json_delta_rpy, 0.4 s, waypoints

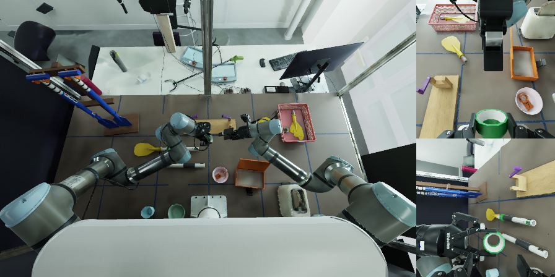R 468 -89 361, 2 87 -49, -1 -49 -87, 70. L 468 -15 320, -2 -49 -87, -100 2 1, 50. Camera 152 -4 1276, 32 0 -95, -2 -100 -1

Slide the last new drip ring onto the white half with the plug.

{"right": {"position": {"x": 0.6, "y": 10.9, "z": -6.6}}, "left": {"position": {"x": 0.9, "y": -0.3, "z": 1.9}, "rotation": {"roll": -0.1, "pitch": -0.1, "yaw": -0.1}, "grip": 0.11}}
